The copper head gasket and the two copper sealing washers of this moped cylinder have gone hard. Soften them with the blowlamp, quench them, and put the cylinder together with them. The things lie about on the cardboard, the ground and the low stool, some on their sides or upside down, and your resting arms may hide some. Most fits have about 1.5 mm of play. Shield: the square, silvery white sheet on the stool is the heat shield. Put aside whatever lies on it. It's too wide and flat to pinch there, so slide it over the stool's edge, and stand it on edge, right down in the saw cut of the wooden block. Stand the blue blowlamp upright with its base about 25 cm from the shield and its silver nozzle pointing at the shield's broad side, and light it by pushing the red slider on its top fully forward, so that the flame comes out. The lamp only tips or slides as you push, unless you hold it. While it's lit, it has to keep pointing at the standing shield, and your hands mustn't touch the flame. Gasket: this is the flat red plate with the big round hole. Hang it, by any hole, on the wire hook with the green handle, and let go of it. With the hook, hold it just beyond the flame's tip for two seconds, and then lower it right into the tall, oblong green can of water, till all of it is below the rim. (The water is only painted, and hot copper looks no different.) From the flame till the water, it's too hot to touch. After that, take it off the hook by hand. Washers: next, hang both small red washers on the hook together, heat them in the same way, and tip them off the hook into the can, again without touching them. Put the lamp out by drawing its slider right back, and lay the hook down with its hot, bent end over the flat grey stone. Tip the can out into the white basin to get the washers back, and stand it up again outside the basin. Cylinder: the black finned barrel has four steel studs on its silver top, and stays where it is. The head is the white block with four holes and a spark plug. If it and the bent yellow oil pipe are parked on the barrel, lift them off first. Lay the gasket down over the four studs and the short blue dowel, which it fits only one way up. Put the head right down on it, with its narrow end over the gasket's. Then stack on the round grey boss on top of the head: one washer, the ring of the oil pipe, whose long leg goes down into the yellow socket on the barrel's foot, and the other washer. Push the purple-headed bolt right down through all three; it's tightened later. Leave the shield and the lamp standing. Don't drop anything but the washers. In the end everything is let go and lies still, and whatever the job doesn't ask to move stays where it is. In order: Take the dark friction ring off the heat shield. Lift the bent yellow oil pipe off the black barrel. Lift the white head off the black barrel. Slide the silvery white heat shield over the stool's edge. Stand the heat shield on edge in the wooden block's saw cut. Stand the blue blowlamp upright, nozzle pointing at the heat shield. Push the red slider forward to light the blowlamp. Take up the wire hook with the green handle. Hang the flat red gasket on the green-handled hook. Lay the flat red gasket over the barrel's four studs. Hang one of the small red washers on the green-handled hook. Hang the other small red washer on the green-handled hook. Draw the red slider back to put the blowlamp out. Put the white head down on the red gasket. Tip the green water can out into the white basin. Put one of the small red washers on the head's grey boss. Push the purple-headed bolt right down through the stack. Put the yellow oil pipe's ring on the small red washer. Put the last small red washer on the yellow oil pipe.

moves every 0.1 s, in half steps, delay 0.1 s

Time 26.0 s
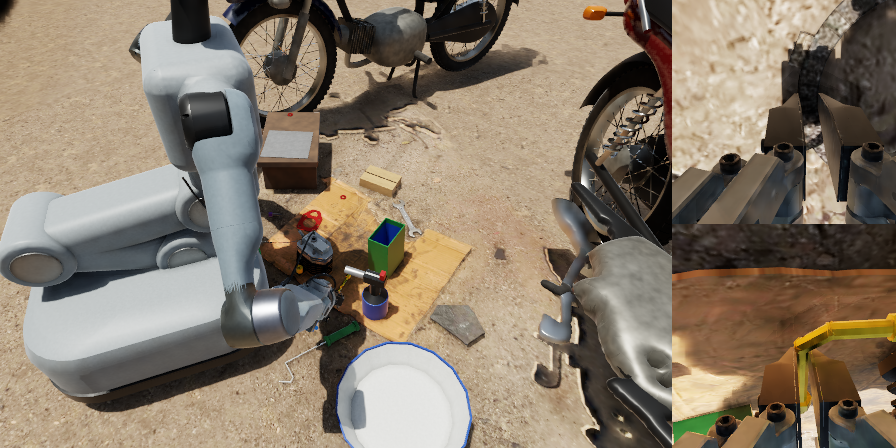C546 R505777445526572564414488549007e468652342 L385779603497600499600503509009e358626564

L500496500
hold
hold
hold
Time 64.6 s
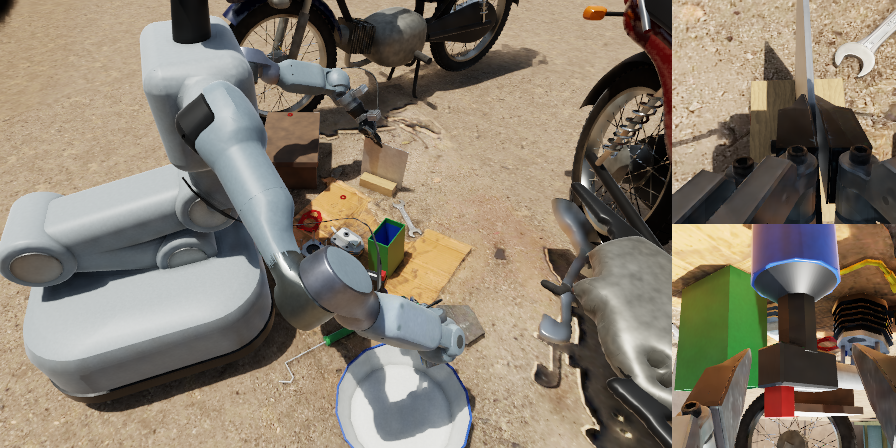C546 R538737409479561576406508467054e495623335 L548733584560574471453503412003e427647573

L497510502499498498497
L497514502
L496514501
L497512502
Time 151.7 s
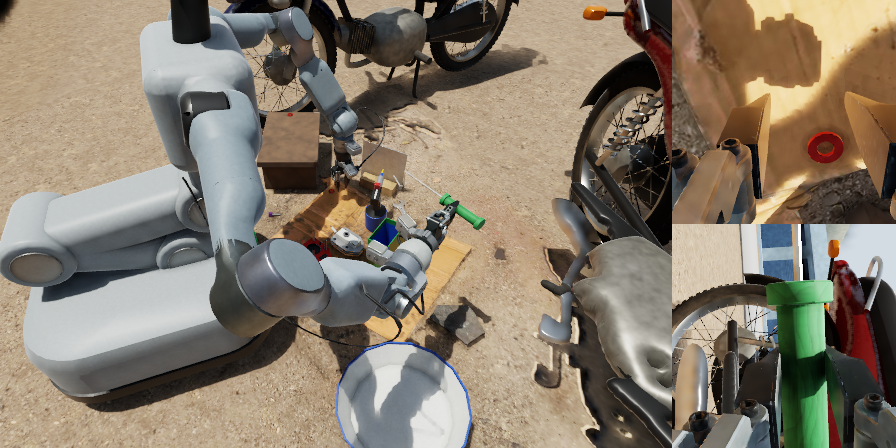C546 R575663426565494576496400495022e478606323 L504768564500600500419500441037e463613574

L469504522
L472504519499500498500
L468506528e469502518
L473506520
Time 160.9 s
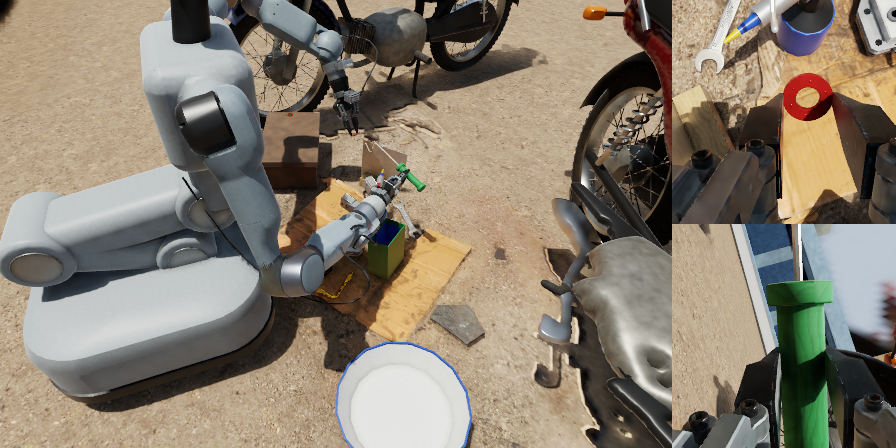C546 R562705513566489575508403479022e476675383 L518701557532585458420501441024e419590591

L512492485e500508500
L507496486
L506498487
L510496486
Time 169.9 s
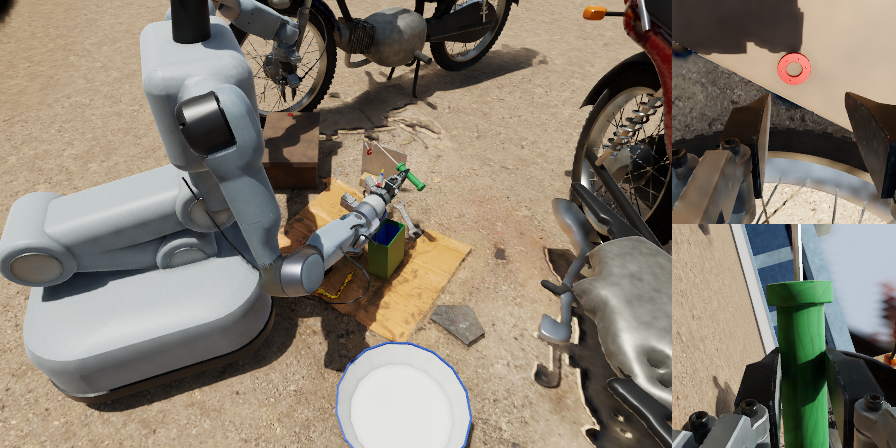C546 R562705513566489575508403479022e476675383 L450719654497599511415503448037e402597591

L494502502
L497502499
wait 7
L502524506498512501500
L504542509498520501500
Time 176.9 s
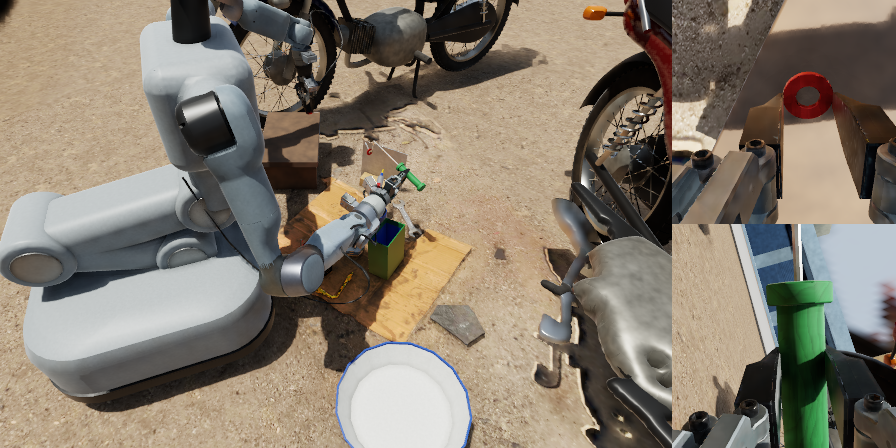C546 R562705513566489575508403479022e476675383 L476715620511599488414503450024e402597591

L538478444490498495490
L543476445488498493490
L542476447491496494490
L542476444491498494490
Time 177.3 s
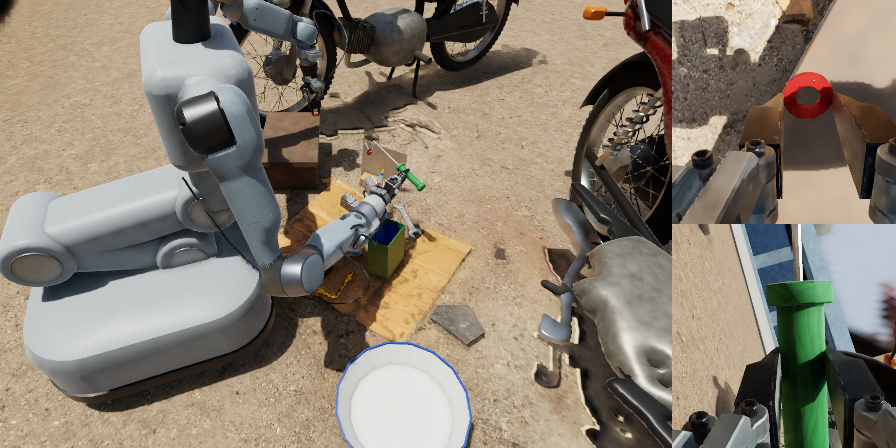C546 R562705513566489575508403479022e476675383 L483711609515597481415503447024e402597591

L544476443490498492490
L543476445491498494490
L542476444491498494490
L544476443491498494490
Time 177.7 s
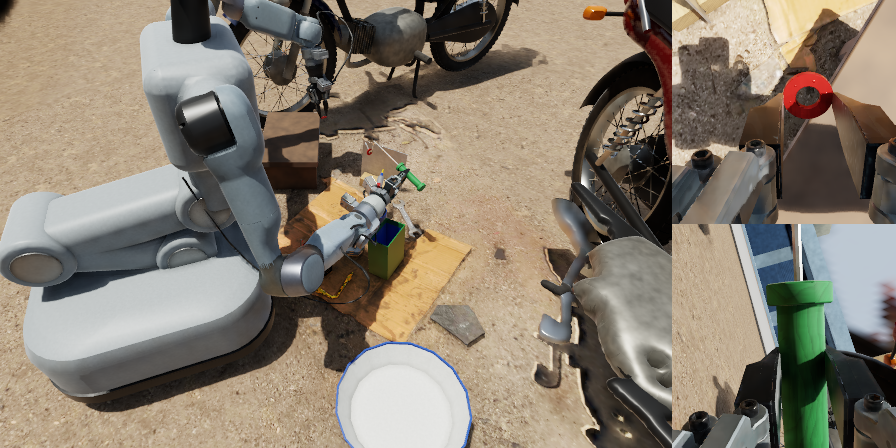C546 R562705513566489575508403479022e476675383 L491706597519595475416502445024e402597591

L543476445491498494490
L545476444490498492490e504512499
L543476445490498492490e503514501
L538480442491498494490
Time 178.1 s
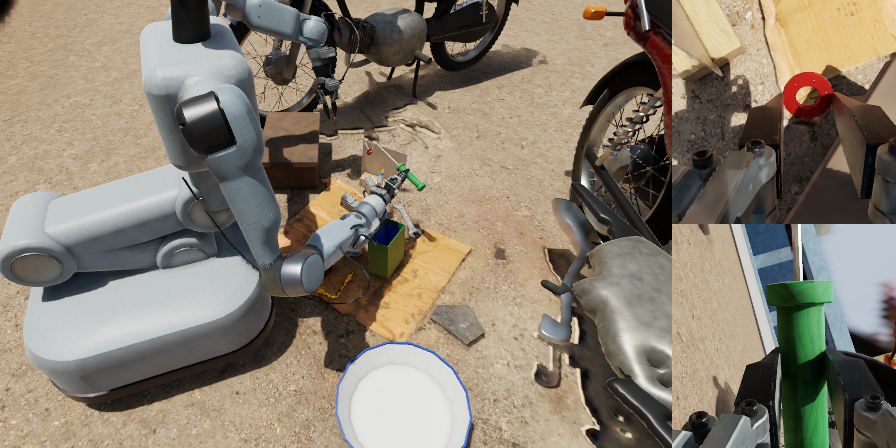C546 R562705513566489575508403479022e476675383 L500702586524592469418502443024e404598591

L539478443491498494490
L541478442491498494490
L540478445491498494490
L538478442490500495490
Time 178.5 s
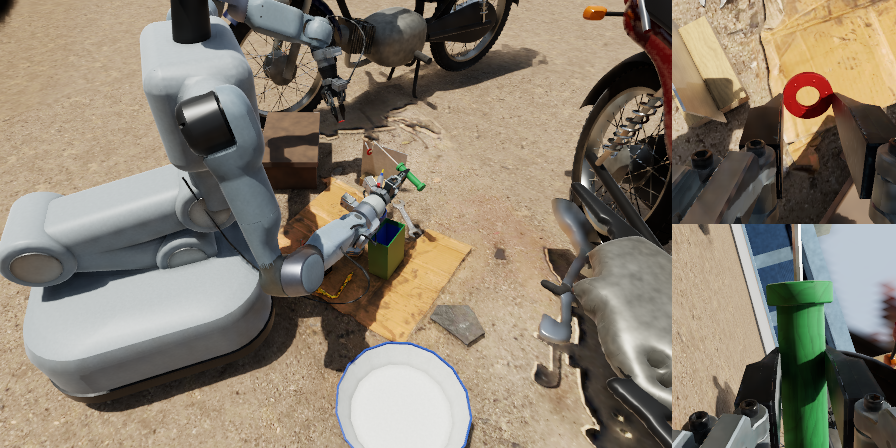C546 R562705513566489575508403479022e476675383 L508698575529588463419502442024e406599591

L538482444491498494490
L539484443492498495490
L522492464
L520500468498500497490
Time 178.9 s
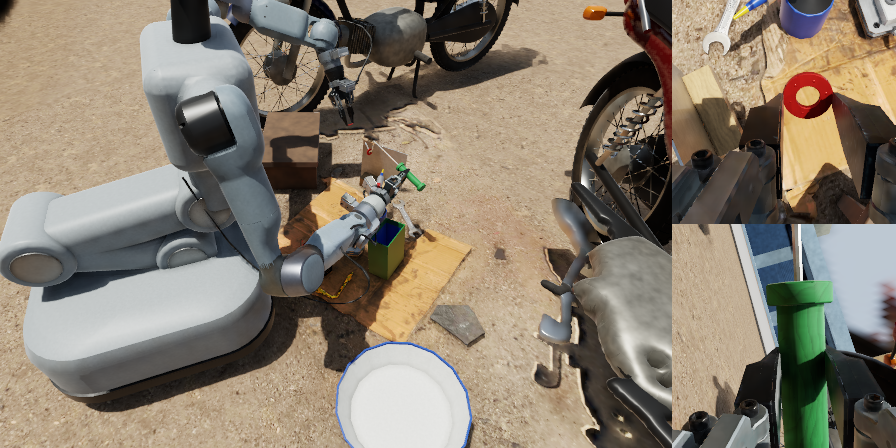C546 R562705513566489575508403479022e476675383 L515695564531585458419501441024e409600591

L520506468
L517506460
L512502475497500499490e509514499
L508504483e506516498
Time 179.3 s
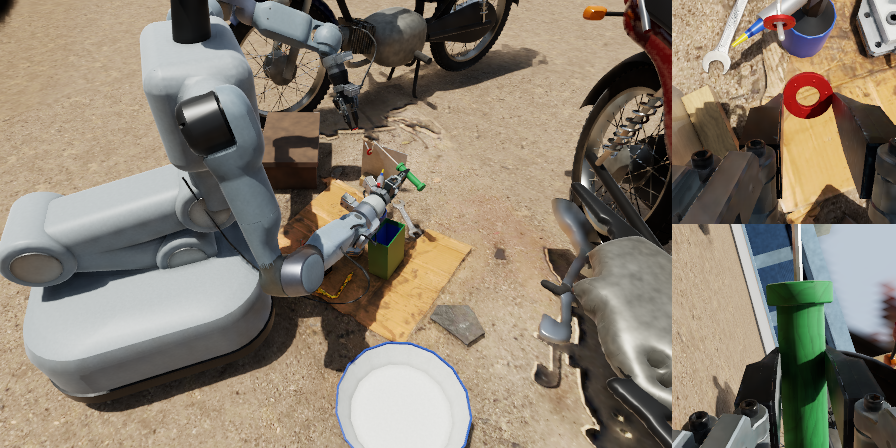C546 R562705513566489575508403479022e476675383 L518696559533584458420501440024e411601591

L507508486
L509508485
L509506485
L507504486
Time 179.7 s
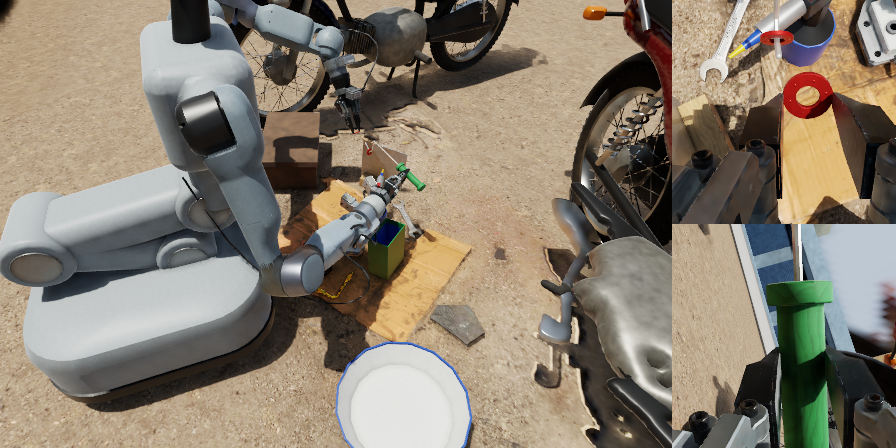C546 R562705513566489575508403479022e476675383 L520698556533584458420501440024e413603591

L506504487
L506506487
L505504490
L503502493
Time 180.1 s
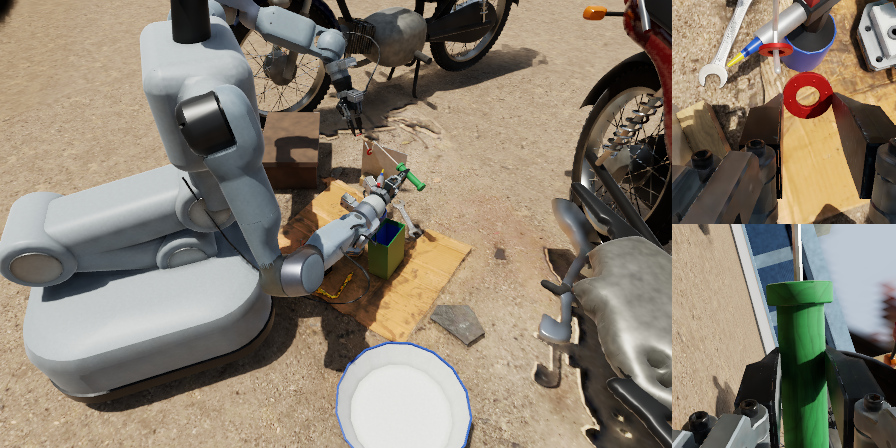C546 R562705513566489575508403479022e476675383 L521699554533584458420501440024e414603591

hold
hold
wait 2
L510510501
L522520505
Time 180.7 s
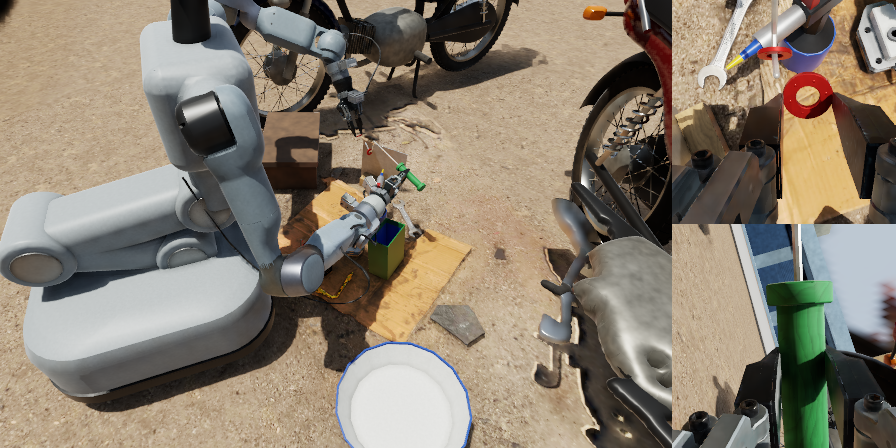C546 R562705513566489575508403479022e476675383 L522700553533584458420501440024e416604591

L523526502
L520524501
L514520496
L510516493
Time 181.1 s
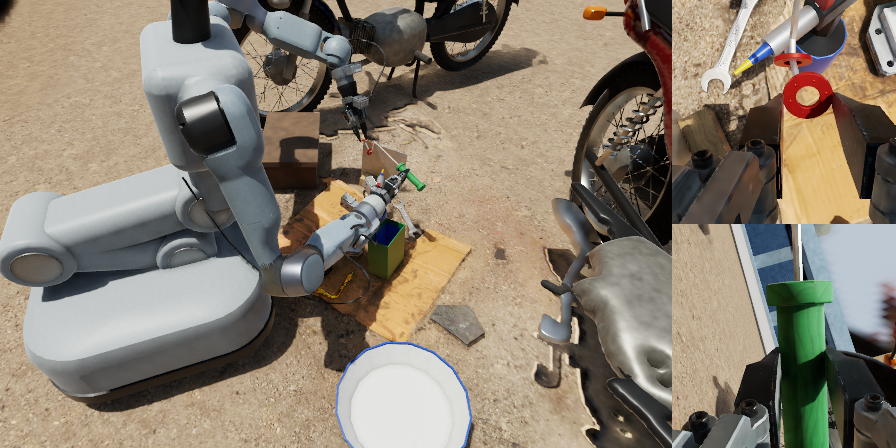C546 R562705513566489575508403479022e476675383 L526704553533584458420501440024e420606591

L507514493
L507514493
L507510496
L504508495
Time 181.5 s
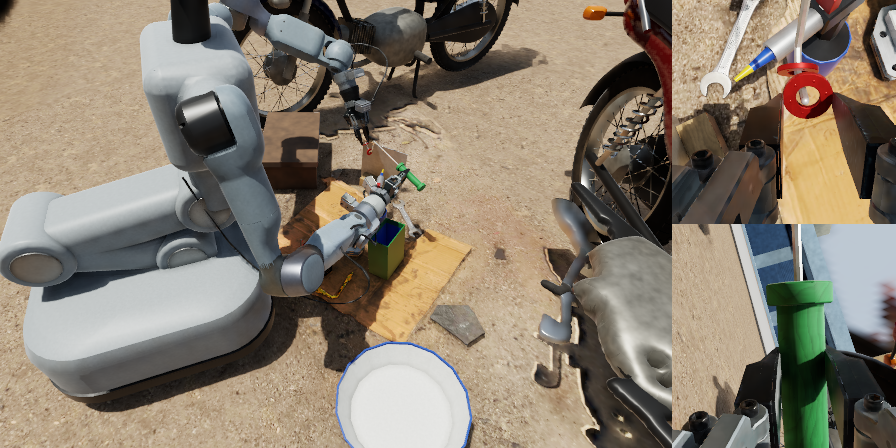C546 R562705513566489575508403479022e476675383 L528707551533584458420501440024e423607590

L507510496
L507512493
L507512493
L503506498
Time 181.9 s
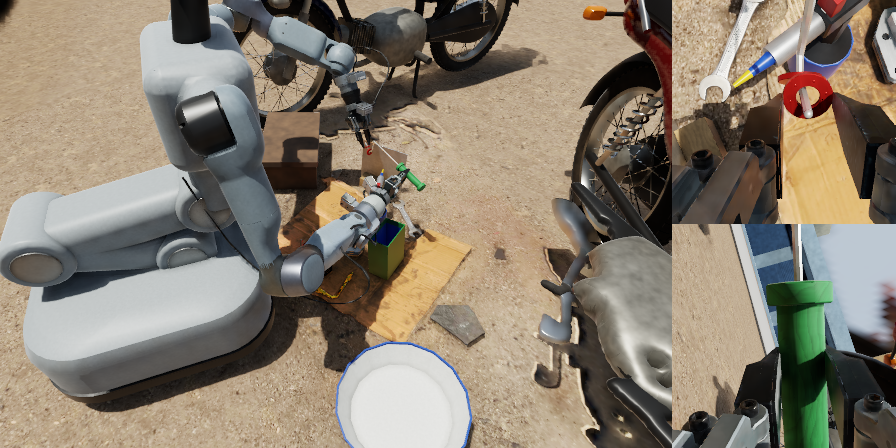C546 R562705513566489575508403479022e476675383 L529709550533584458420501440024e424608590

hold
hold
hold
L499500503500500500514
L501500502500500500514
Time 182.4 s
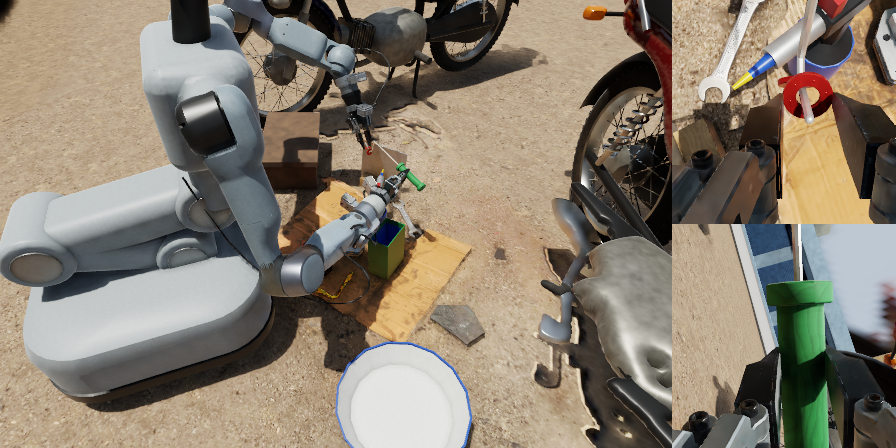C546 R562705513566489575508403479022e476675383 L529709550533584458420501440025e425608590

L500500500500500500512
hold
hold
hold
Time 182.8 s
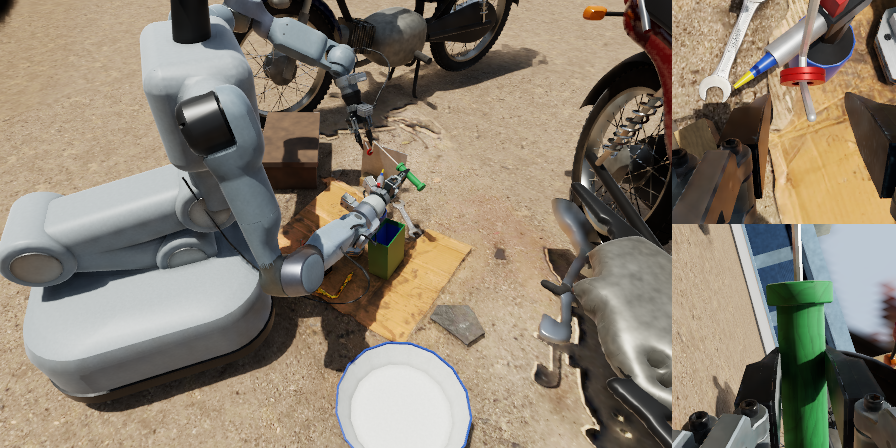C546 R562705513566489575508403479022e476675383 L529709550533584458420501440037e424608590

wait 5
L490484511
L481468522
L479460533
L478458531
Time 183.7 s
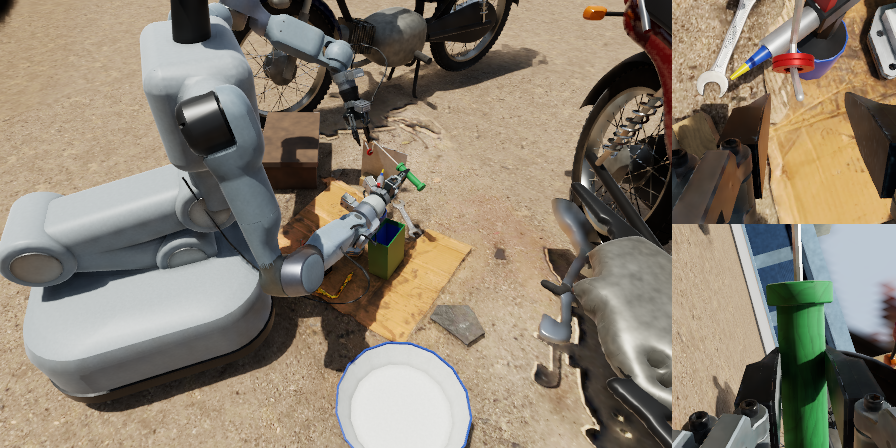C546 R562705513566489575508403479022e476675383 L526705553532584457420500440037e420606590

L475458531
L475460531
R513502506490506507490 L475464531
R526504514480510510490 L474466529
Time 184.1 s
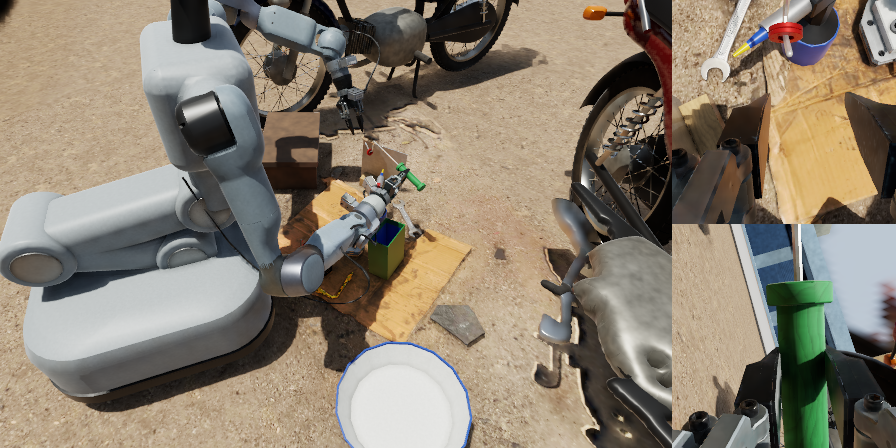C546 R563707513567494574510402483022e476675383 L519697559532584457420500440037e413603591

R529494519478512510490 L486480519
R534494519476514511490 L500492507
R530502524476514511490
R527510527476512511490
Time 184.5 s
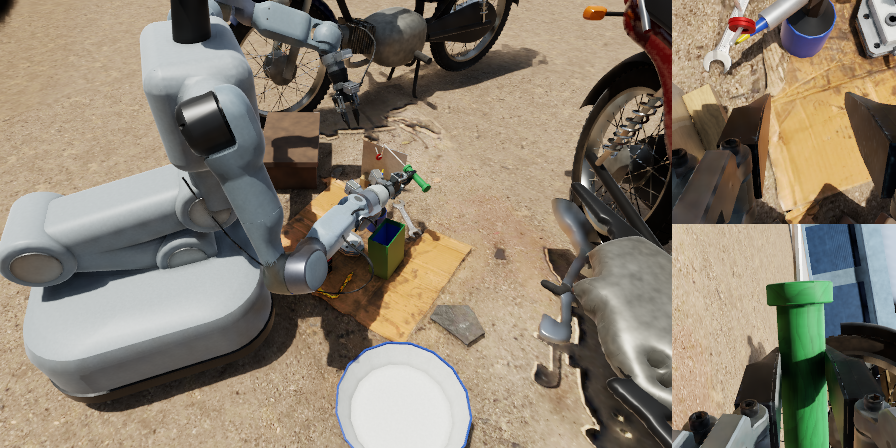C546 R570709516574513565518402500022e478675386 L518695561533584457420501440037e410602591

R515506519487506506490
R509508511496502501490
R507526503494502502490
R507530503492504503490
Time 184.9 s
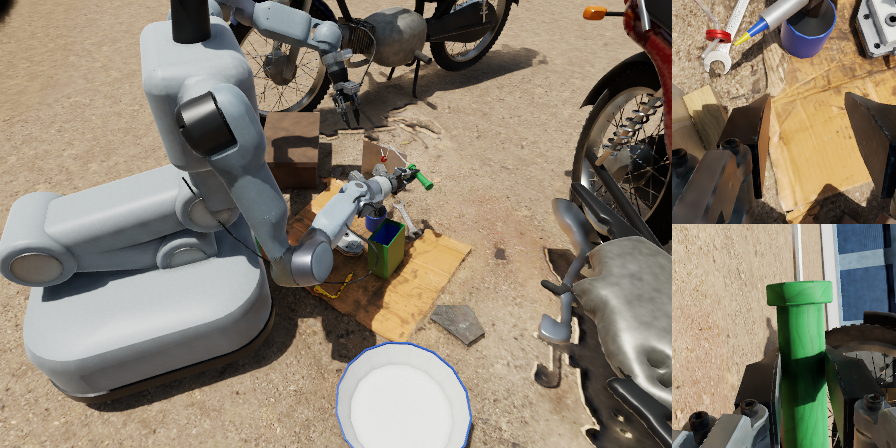C546 R572713519576521562521403507022e481675390 L518695561533584458420501440037e410602591

R507522503494504502490
R503512505
R501512502
R501512502
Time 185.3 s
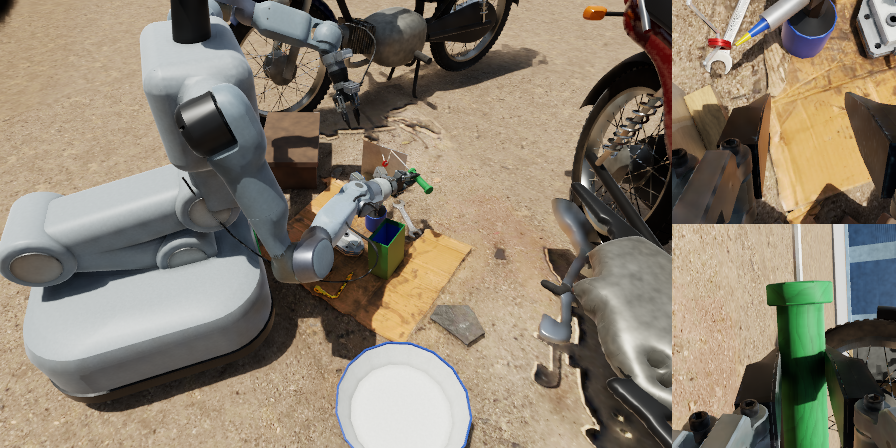C546 R573716519577523560522403509022e481676392 L518695561533584458420501440037e410601591

R500514500
R498516501
R498516501
R498512501
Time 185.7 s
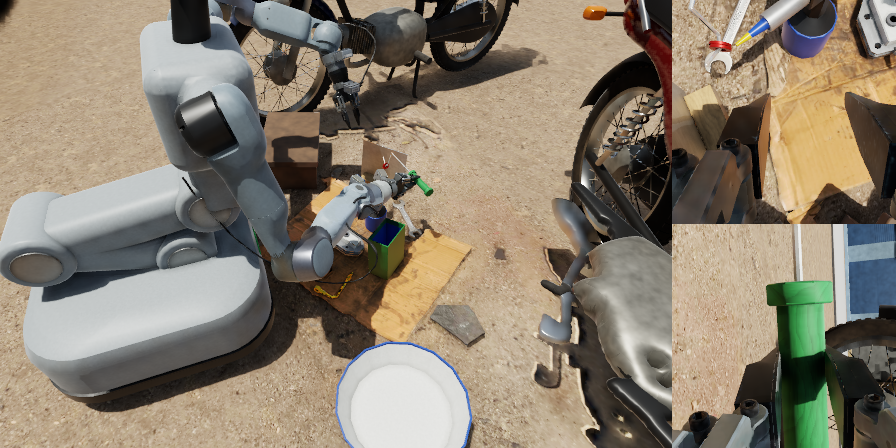C546 R573719519577523560522403509022e481676393 L518695561533584458420501440037e410601591

R498506501
hold
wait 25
R499480498
R501458497
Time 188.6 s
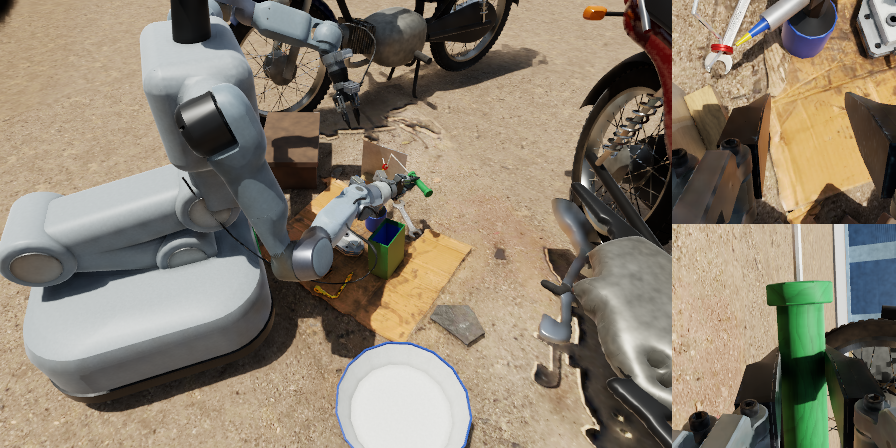C546 R573719519577524560523403509022e481675392 L518695561533584458420501440037e410601591

R505434490501494497490
R510422482501490494490
R512434475500490493490
R509450477500490493490e502488463
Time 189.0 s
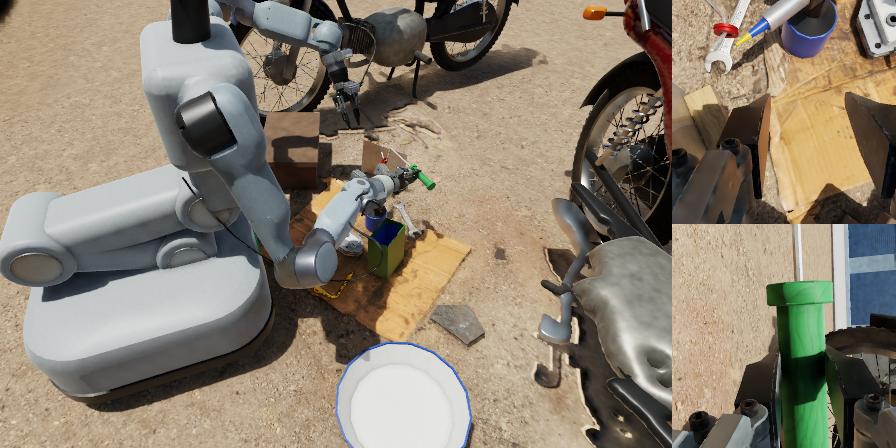C546 R573707516574522564520403511022e484673385 L518695561533584458420501440037e410601591

R512458471500488493490e500486457
R514460460500488493490
R519460445499486491490
R518458440501482490490
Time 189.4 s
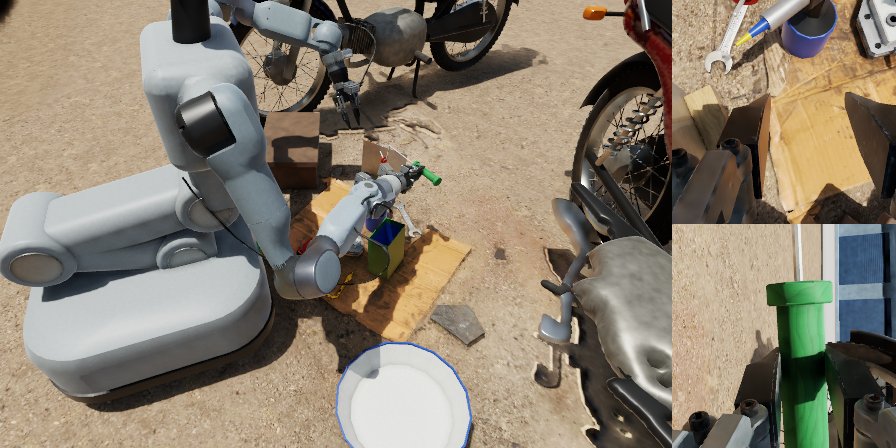C546 R574701510567519572514402513022e485668374 L518695561533584458420501440037e410601591

R524462434500482488490
R526466433498484489490
R524468431498484489490
R524468431500482488490
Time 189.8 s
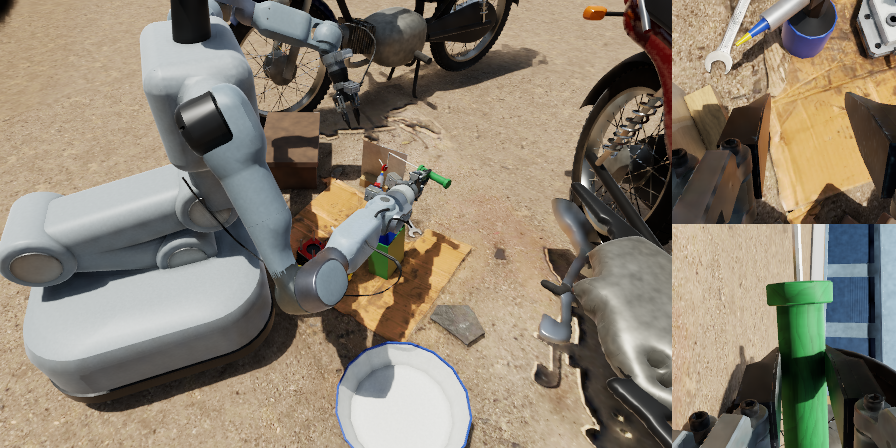C546 R577695497557516580506401515022e488660361 L518695561533584458420501440037e410601591

R525474429500482488490
R528482426498484489490
R528484426498484489490
R530484425498484489490
